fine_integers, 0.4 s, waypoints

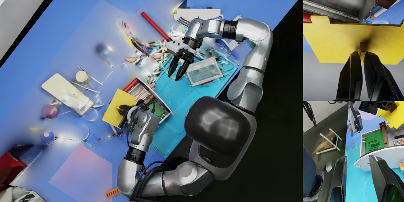R 214 -111 189, -8 94 -32, 86 -10 -51, 26. L 313 72 120, 67 4 -74, -12 99 -5, 6. Camera 130 154 1206, 10 -15 -98, -84 -55 0
21377,-11096,18857,-16602,-10111,-6219,2561,31252,7241,12035,-1709,24038,-80,574

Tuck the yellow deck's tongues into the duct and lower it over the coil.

21441,-11060,18865,-16641,-10101,-6243,2562,31442,4022,11835,471,23555,-619,0
